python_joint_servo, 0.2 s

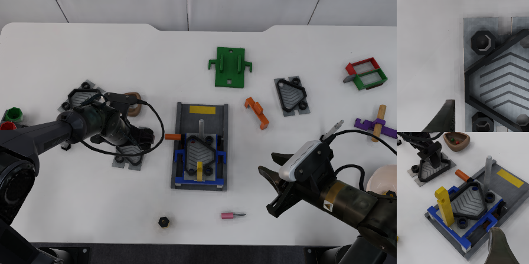R joints 45 40 -23 -7 22 8, 179 -144 252, 57 58 -58, 68 -73 -6, 33. L joints -23 105 -51 4 29 -17, 306 184 67, 16 -3 -99, -16 -99 0, 99. Camera -1 1 858, 38 0 -92, -1 -100 0
right.servo_j([0.786, 0.705, -0.397, -0.126, 0.378, 0.138])
right.gripper.move(0.033)
left.servo_j([-0.408, 1.841, -0.885, 0.066, 0.515, -0.298])
left.gripper.move(0.099)

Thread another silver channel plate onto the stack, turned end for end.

right.servo_j([0.782, 0.716, -0.398, -0.122, 0.379, 0.132])
left.servo_j([-0.400, 1.909, -0.876, 0.073, 0.433, -0.301])
left.gripper.move(0.098)
